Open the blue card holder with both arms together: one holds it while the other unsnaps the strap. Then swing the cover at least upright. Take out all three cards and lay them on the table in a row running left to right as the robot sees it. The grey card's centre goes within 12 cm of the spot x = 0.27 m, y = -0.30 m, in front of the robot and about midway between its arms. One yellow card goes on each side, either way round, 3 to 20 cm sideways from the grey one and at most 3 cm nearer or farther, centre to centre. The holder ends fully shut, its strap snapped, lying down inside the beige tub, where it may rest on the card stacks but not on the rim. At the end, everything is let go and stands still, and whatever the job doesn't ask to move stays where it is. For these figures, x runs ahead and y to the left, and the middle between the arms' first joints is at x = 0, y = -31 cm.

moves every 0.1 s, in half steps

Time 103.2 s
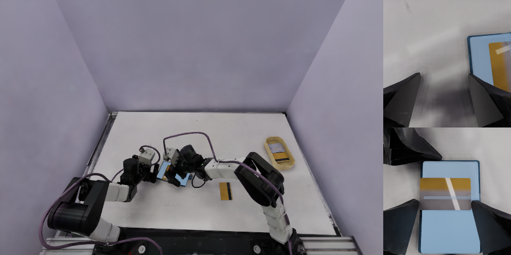C549 R475709361422558525530501595085 L448710368526551582593508465081

R510500506 L498504497
R511500507 L498504497
R509500507 L498504497
R509500507 L498504497
R509500507 L499504498
R509500507 L499504498
R509498507 L499504498
R509500507 L499504498
R509500507 L499504498
R510498508 L499504498
R509498507 L501504497
R516496507497498499500 L501504497
R522494506496498498500
R532492502
R541492499
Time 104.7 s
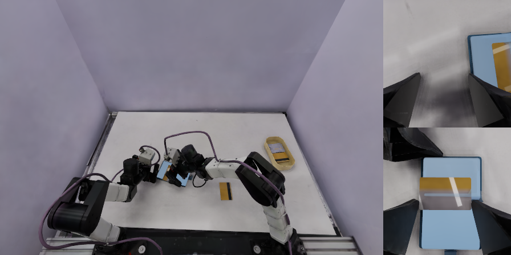C549 R476709361422559523529502596085 L448710368526551582593509465081

R546488499499500498507
R545482501
R537464508
R537452511
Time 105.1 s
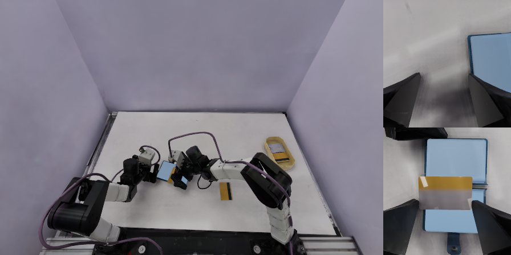C549 R483710357424562520528504596085 L448710368526551582593509465081

R528424516503502505500
R518398522507504508500
R507388508510498513500 L499472498
R496378498516494519500 L499442498
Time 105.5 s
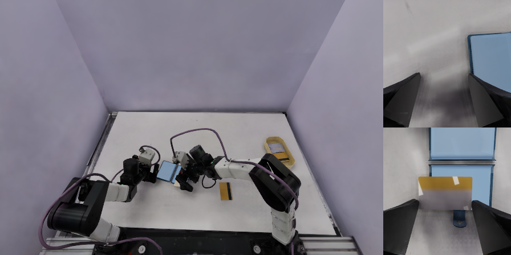C549 R492710352431571514529510595085 L448710367526552581593508465081

R483370491521490525500 L500412500
R469370507527490530500 L502408511506500499500
R476366507530486536500 L505412532517500497500
R486368499532480539500 L506428538520500498500
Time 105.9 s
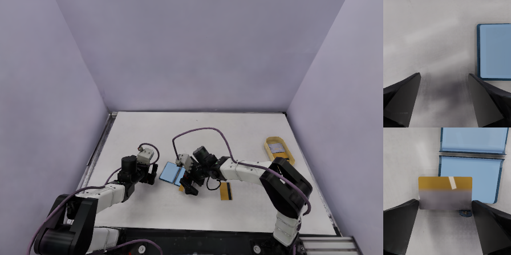C549 R498707344434574509528514595085 L447707362525560576593506465081

R493372492532478539500 L506438541521500497500
R501380502535476540500 L507430547526500496500
R507394512538476540500 L506422554530500496500
R513412518537476539500 L510420557532500495500
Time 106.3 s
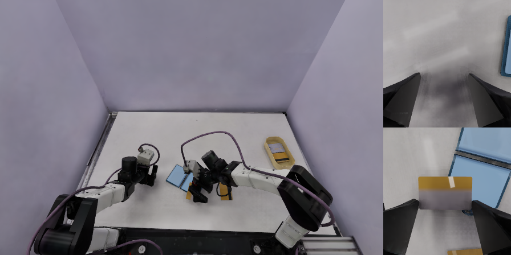C549 R506705335432573502521516596085 L447707362524562575594506465081

R511438526537476539500 L508424553532500495500
R503454533537474539500 L507438543527500495500
R489458541537476539500 L503456528519500496500
R484478544534476534500 L514470512510500494500
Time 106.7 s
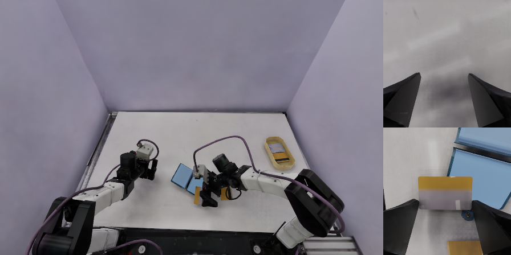C549 R513707332427568497511516598085 L447700367525553581594508466081

R478492545532474530500 L526476501504500491500
R476500546531480526500 L536484490500500488505
R471494550530486524500 L544492484496498486505
R470492548531492521500 L545504478491498484505
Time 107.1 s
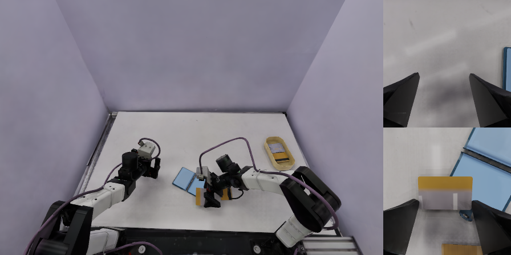C549 R514709332424564492503517599085 L452696367528550582593506465085

R471498550529494518500 L543512475489496486500
R471504550530496515500 L542520473486494485500
R469506551529496513500 L543524470486494485500
R472504551529498513500 L538530470487494487500
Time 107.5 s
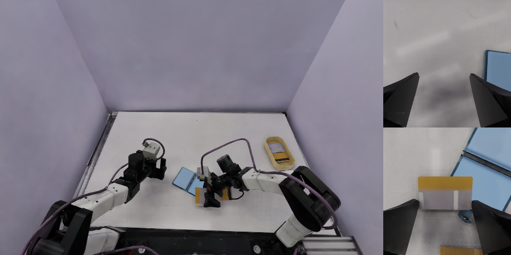C549 R513709332421561492501515599085 L461695365533549581593498464087

R473504548528498512500 L532534472487492487500
R476506546527500510500 L521536476489492490500
R478504545526500508500 L514544476488492491500
R480504544525502506500 L505554474485494495500
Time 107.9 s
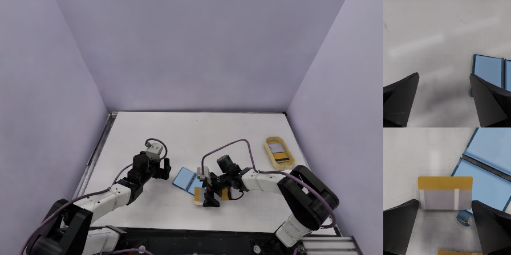C549 R512709332420559492500513599085 L465694364534547582593492465087

R481504543524502505500 L504558472485496495500
R482504545524502505500 L503556473486496496500
R482504545524502505514 L502554476485496495505
R482504545524502505508 L500554477487498494505
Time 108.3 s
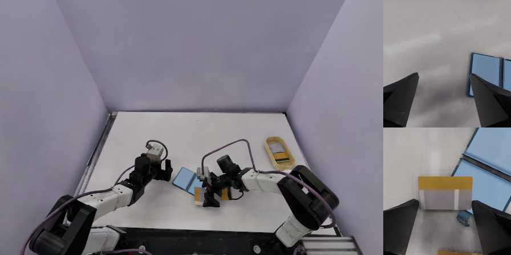C549 R512709332420559491499513599087 L467697363535547581593488466089

R482504545524502505507 L498554478487498494500
R484506547525502504500 L497552476486498496500
R484504547525504504500 L496544477487498498500
R484504547525504504500 L496538477490500499500
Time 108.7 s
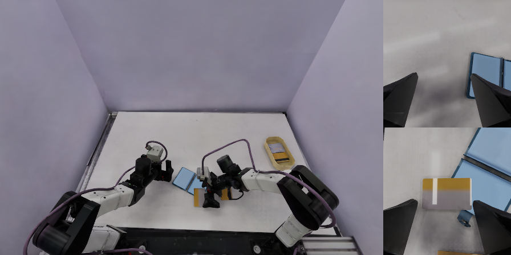C549 R512709332420559491499514599089 L467699363535547581594486468091

R484504547525504504500 L494538478488500500500
R484504547525504504500 L493538476489500502500
R484504547525504504500 L495540475487500501500
R484504547525504504500 L496536477489500502500
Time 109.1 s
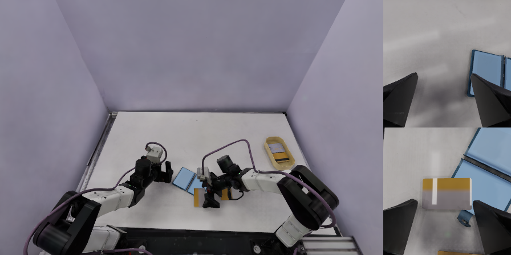C549 R512709332419559491499513599089 L467701362535549580594485468091

R484504547524504502500 L498524485491500501500
R484504547524504502500 L499512491
R484504547524504502500
R484504547524504502500
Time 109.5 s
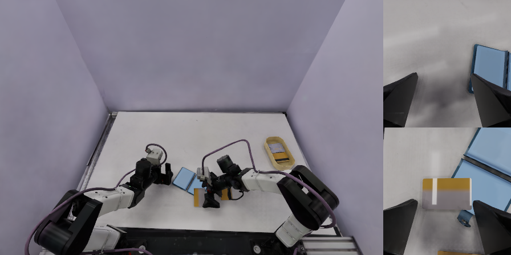C549 R512709332419559491499513599089 L467703361535551579594484469091

R484504547524504502500
R484504547524504502500
R484504547524504502500
R484504547524504502500
R500500500500500500500 L500500500
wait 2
R500508504
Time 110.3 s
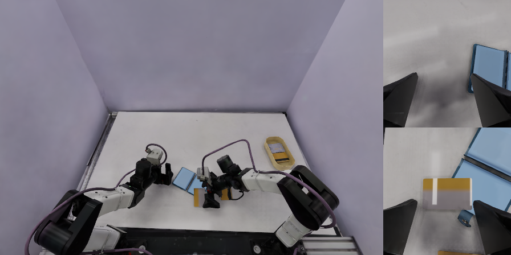C549 R512709332419558491499514599091 L467703360535551579594484469091

R500508504
R500510504506500499500
R499512503512500500500
R499516503516500500500
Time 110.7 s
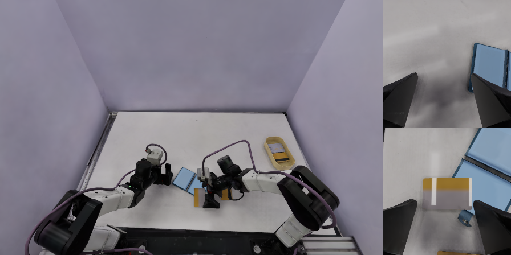C549 R512709332419558492498512599091 L467704360535552578594484469091

R499516503521502499500 L501496502
R498516501521502499500 L501496502
R498516501521502499500 L502496503
R499514503515502498500 L502496503
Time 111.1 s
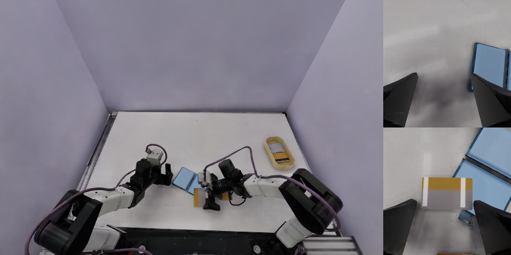C549 R512710331418557497498502600091 L467704360535552578594484469091

R499512503508504498500 L502496503
R499510503505504497500 L502496503
R499510503 L502496503
R499508503 L502496503
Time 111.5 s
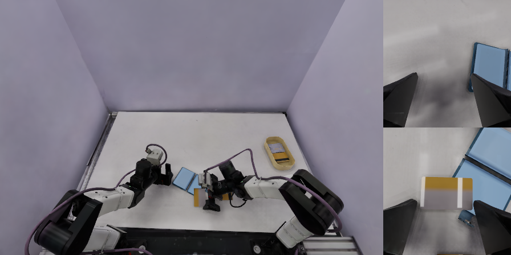C549 R512711331418557498498499600091 L467704360535552578594484469091

R499508503 L502496503
R499508503 L502496503
R499508503 L500496504
R499508503 L500496504
R499508503 L500496504
R499508503 L499496503
R499508503 L500496504
R499508503 L499496503
R501510502501502497495 L499496503
R503512501499500498495 L499496503
R503512501499500498491 L499496503
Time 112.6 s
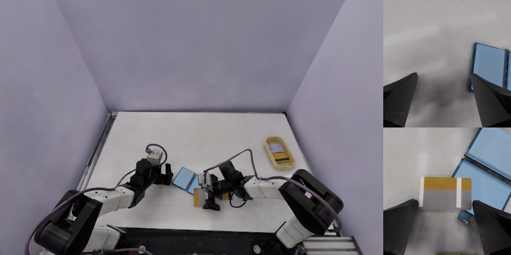C549 R512711332418557499498498600087 L467704360535552578594484469091

R502512499498500497494
R503510498496502498495
R502510496
R502512496
R503512498
R503510498496502498507
R502510496
R502510496
R503512498
R503510498
R502510496
R502510496
R502510496
R503510498
R503512498
R502510496
R502510496
R503510498
R503510498
R503510498
R500502500499500498500
R498492504502500499500
R496478505
R491464505
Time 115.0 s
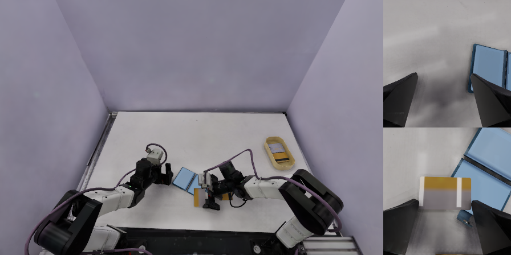C549 R512711332418558499497498600085 L467703360535551579594484469091

R490446503
R484426509
R483408515506502506500
R477392528512502512500
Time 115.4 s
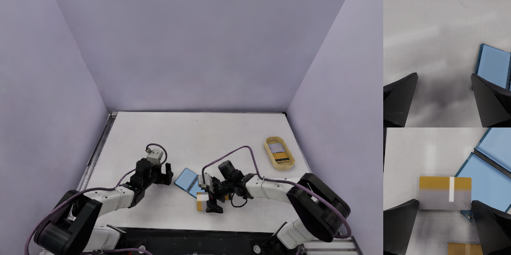C549 R516710326424564493498509600085 L467703360535551579594484469091

R472388540519502517500
R461384553528500523500
R454390564534500526500
R448398570538500529500
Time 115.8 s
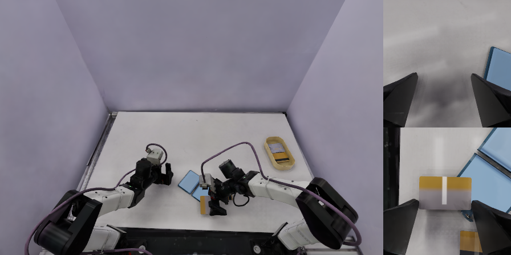C549 R519707322428568488499516599085 L467703360535551579594484469091

R446402574540500532500
R442402576541500534500
R441402577542498536500
R441402577542498536500
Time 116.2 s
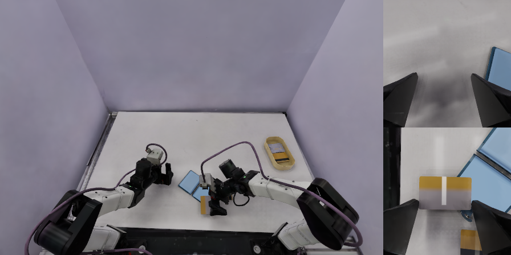C549 R519706323427568489499515599085 L467703360535551579594484469091

R441406574541498534500
R450424564535498528500
R460450547527498521500
R473472532519498517500
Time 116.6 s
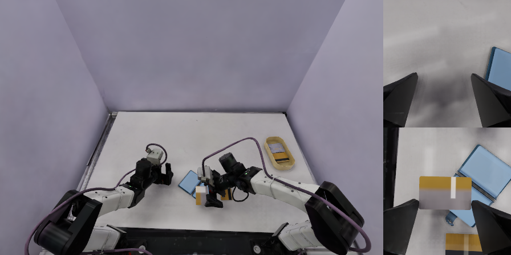C549 R514697329422562496499504600085 L467703360535551579594484469091

R481484523514498512500
R487488517511498510500
R489492509509498507500
R493498504
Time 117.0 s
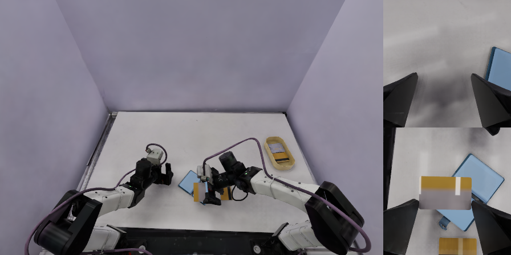C549 R512695331419559499498499600085 L467703360535551579594484469091

hold
R502506496
R504508495
R505508492
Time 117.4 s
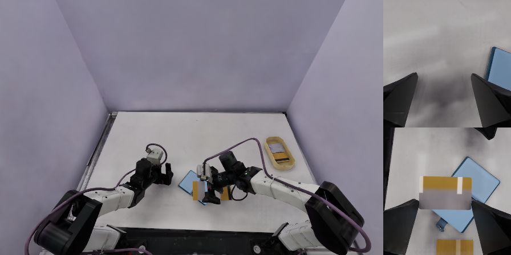C549 R511694332418557500498497600085 L467703360535551579594484469091

R506508494
R505508492
R506508494
R505508492
R504508495
R502504496
hold
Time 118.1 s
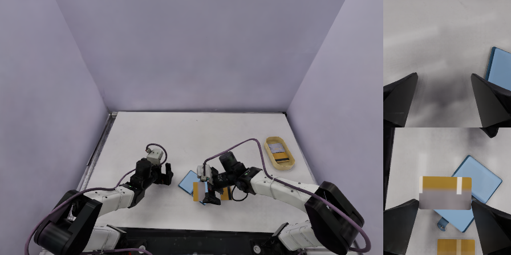C549 R511695332418558500498498600085 L467703360535551579594484469091

hold
hold
R511500503 L528498497501508502489
R523496507 L559494493502514503489
R529492511 L585492494504520507481
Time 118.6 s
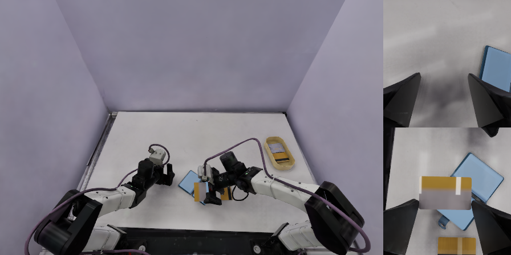C549 R513696332419559499498499600085 L472702359540550577591484463079

R533488513 L593494496505520509488
R523484507 L557504501502510508492
R520482507 L552506502502508511488
R518480508 L553506504503506510488
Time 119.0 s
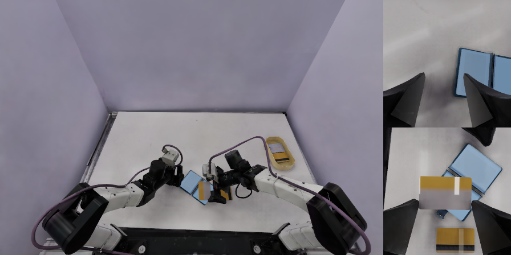C549 R518696333420559499499500600085 L485701358547550573587486453062

R517480509 L554504505503506510492
R510478508 L554510501503508510488
R500478507505496504500 L539512503503506510489
R495478508505498504500 L535512505503506510492
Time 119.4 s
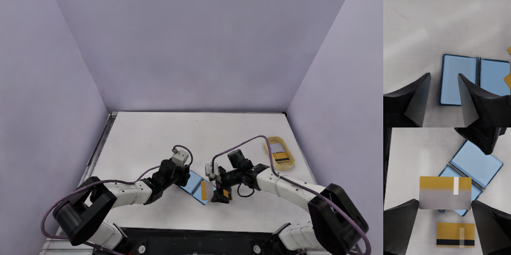C549 R520696333420560498498501600085 L493701357550551570585488448048

R494478510505498504500 L531510505503506510500
R494476510505500504500 L520508507504504507500
R494476510505500504500 L515514505505504509488
R493476511505500504500 L510518506505504509488
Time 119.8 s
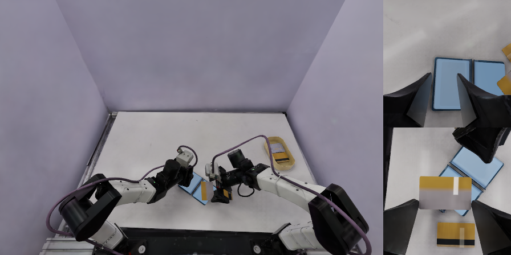C549 R520695333420560498498501600085 L498702357552552568582490444040

R493480511505500504500 L513520506505506509492
R497488506 L517514509506506506500
L520508511509508504500
L522504510509508504500
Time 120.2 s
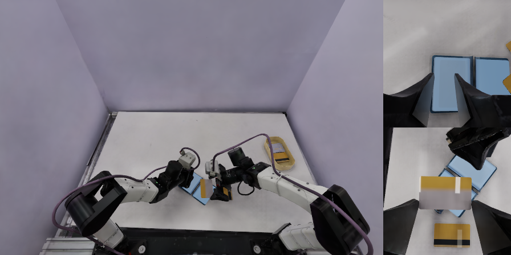C549 R519693335419558499498499600085 L499706356552554566581492442036

L517502509508506502500
L512498509507504500500
L511496510507502500500
L510498508507502500500
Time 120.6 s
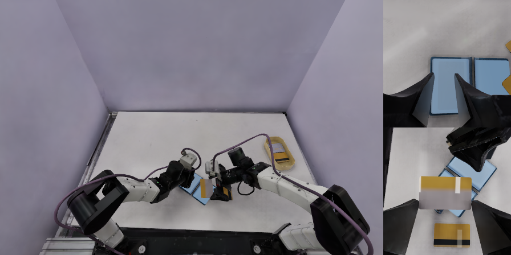C549 R519693335419558499498499600085 L499706357553554566581493441036

L508498509507502500500
L507498508505502501500
L506500506
L505498504
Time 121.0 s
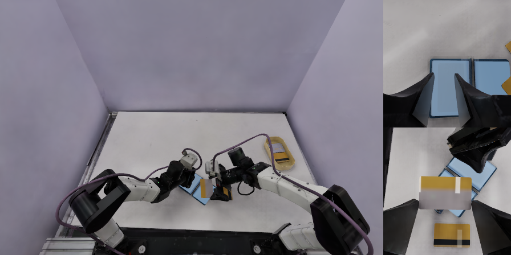C549 R519693335419558499498499600085 L500706357553553566580494440036

L502498503
hold
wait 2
L502506496500496500500
L508514493
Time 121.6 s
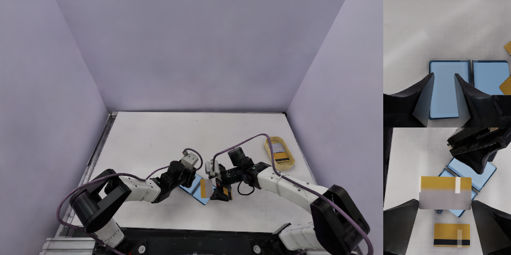C549 R519693335419558499498499600085 L501706357554552567580495440036

L508520493
L501524495
L495524499499494498500
L495522499499494498500
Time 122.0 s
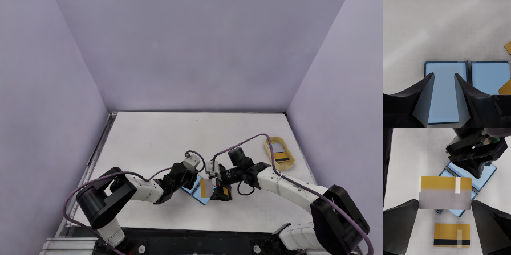C549 R519693335419558499498499600085 L503708357554552567579496439036

L492524495497494499500
L490526492497496499500
L489524490496496500500
L487522489495496499500
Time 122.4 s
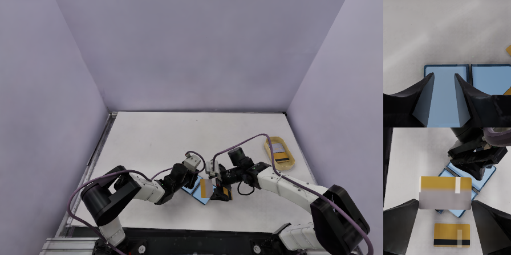C549 R519693335419558499498499600085 L504709358554550568580496440036

L465522495494490501500
L445522505492484502500
L425522511492478502500
L411522518492474502500
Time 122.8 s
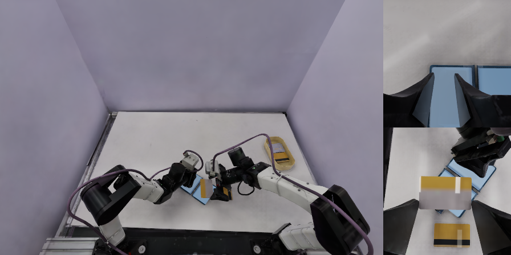C549 R519693335419558499498499600085 L501709361552549570582496443036

L404522519492472502500
L402520516492472502500
L402520516490472503500
L401518517490472503500
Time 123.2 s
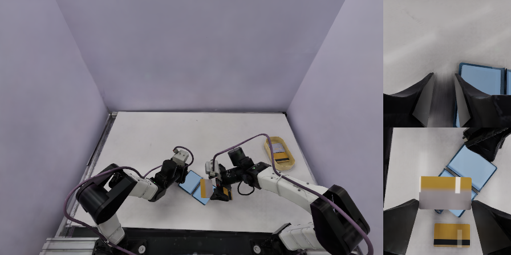C549 R519693335419558499498499600085 L489710366543549576588496453036

L403516517492474502500
L407512515494474501500
L411514511494476501500
L422510506493480500500
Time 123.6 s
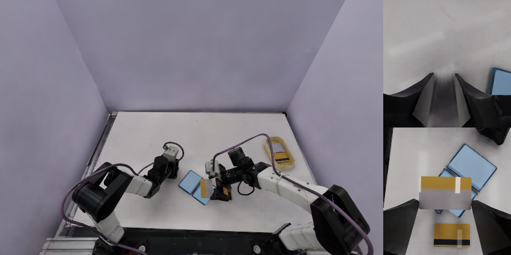C549 R519693335419558499498499600085 L479710371534550580593496463036

L437510500493484500500
L447510496493486500500
L455510491494488501500
L457510490494486501500
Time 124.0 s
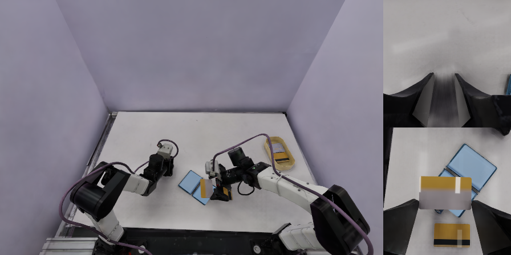C549 R519693335419558499498499600085 L472710375528549582595496471036

L459510489493488500500
L467510487493490500500
L465510488493488500500
L467510487493488500500
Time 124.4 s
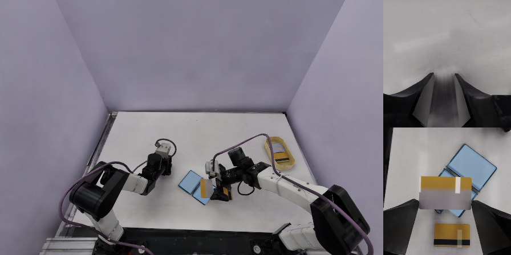C549 R519693335419558499498499600085 L469710376526549583596496473036

L463510489493486500500
L460510491493482500500
L466510490493484500500
L471510487493488500500
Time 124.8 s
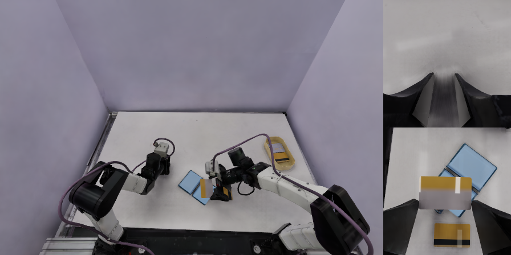C549 R519693334419558499498499600085 L467710376522549584597496477036

L477510485493490500500
L479510484493492500500
L479510484493492500500
L479510484492492498500
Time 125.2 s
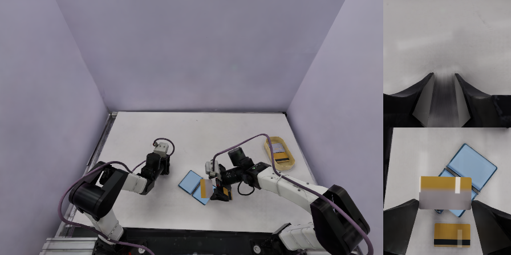C549 R519693334419558499498499600085 L466710376521550584597496478036

L482510485495492499500
L485510486495494499500
L493510488
L498508492
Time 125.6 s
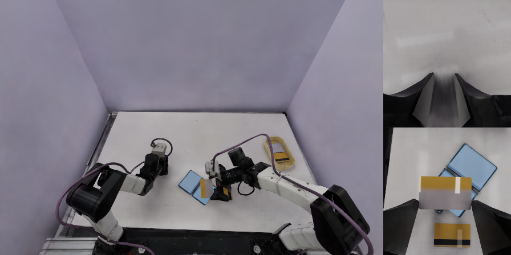C549 R519693334419558499498499600085 L465710375519550584598495481036

L497508495
L499508494
L499508494
L499508494
L498508497
L500508496
L500508496
L498508497
L498508497
L500508496
L500508496
L503488505506500499500
L506470515513500495500
L507456519518500494500
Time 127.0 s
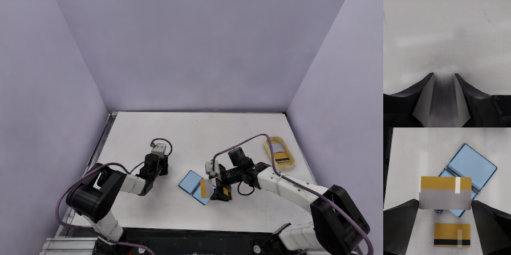C549 R519693334419558499498499600085 L464710375519550584598495481036

L510444524521500492500
L534436510519508493500
L559428498518516494500
L582430482513524495500
